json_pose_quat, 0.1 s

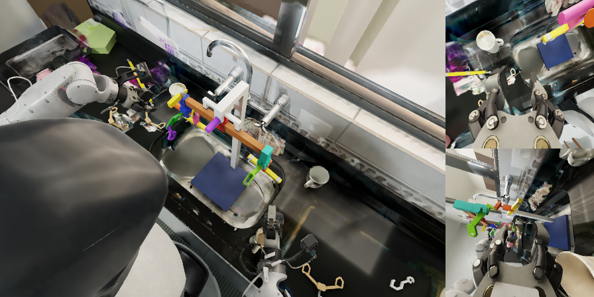R 381 -186 166, 86 51 -6, 9 -28 -96, 50. L 416 368 204, 58 -28 -77, -43 -91 0, 42. Camera 149 -174 931, 35 28 -89, 62 -78 0
{"right": {"position": [0.381, -0.186, 0.166], "rotation": [0.539, -0.678, 0.267, -0.422], "gripper": 0.050}, "left": {"position": [0.416, 0.368, 0.204], "rotation": [0.076, 0.917, -0.204, 0.333], "gripper": 0.042}}

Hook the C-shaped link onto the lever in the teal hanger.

{"right": {"position": [0.361, -0.197, 0.156], "rotation": [0.539, -0.731, 0.187, -0.375], "gripper": 0.051}, "left": {"position": [0.416, 0.367, 0.203]}}
